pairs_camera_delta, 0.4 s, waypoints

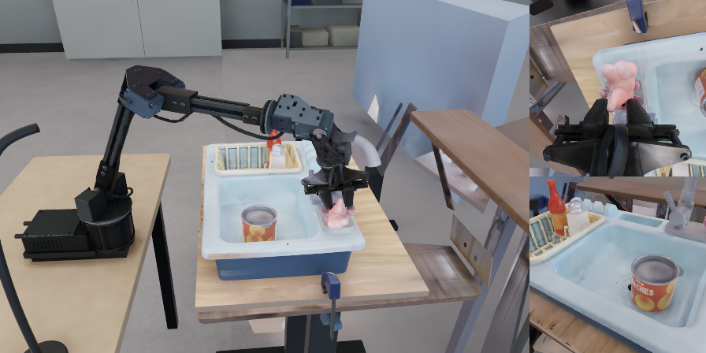R 120 38 692, 26 67 70, -96 12 24, 19. Camera 530, 0 -86 -51

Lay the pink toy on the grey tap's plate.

position x=+0 y=+2 z=+12 rotation rx=+0.0 ry=+0.0 rz=+0.2 grip=-19
